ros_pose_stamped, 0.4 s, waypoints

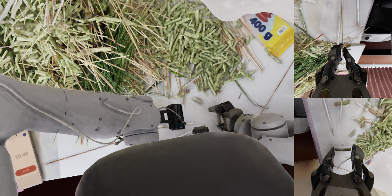R 264 -210 53, 34 24 -91, 92 12 38, 52. L 254 21 52, -1 1 -100, -100 0 1, 1. Camera 185 10 1033, 16 -2 -99, -15 -99 0
right_pose: {position: {x: 0.2643, y: -0.2095, z: 0.0527}, orientation: {x: 0.629, y: 0.747, z: 0.206, w: 0.055}}
right_gripper: {position: 0.0520}
left_pose: {position: {x: 0.2542, y: 0.0207, z: 0.0520}, orientation: {x: -0.708, y: 0.706, z: 0.010, w: 0.001}}
left_gripper: {position: 0.0008}

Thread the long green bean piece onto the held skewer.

right_pose: {position: {x: 0.2555, y: -0.2250, z: 0.0474}, orientation: {x: 0.581, y: 0.784, z: 0.209, w: 0.066}}
right_gripper: {position: 0.0408}
left_pose: {position: {x: 0.2555, y: -0.0232, z: 0.0493}, orientation: {x: -0.708, y: 0.706, z: 0.009, w: -0.002}}
left_gripper: {position: 0.0000}
